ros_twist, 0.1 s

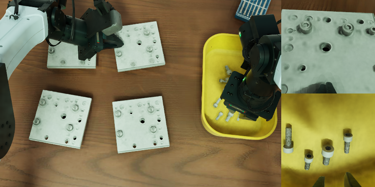R 313 -224 60, -12 2 -99, -48 -88 4, 16. L 478 48 48, 6 -80 -60, -99 -13 7, 0. Camera 142 4 712, 30 -2 -95, 0 -100 2

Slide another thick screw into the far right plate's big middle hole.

right_twist: {linear: {x: -0.004, y: -0.006, z: -0.024}, angular: {x: 0.03, y: 0.11, z: -0.09}}
right_gripper: {position: 0.015}
left_twist: {linear: {x: 0.002, y: -0.005, z: 0.006}, angular: {x: 0.01, y: -0.05, z: 0.00}}
left_gripper: {position: 0.000}
